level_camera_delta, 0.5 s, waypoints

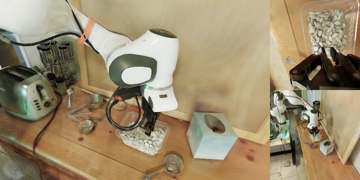R 71 434 373, -1 100 2, 53 -1 85, 20. Camera 528, 3 57 82, 100 -4 0

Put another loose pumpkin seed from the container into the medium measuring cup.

R467516506498503499501
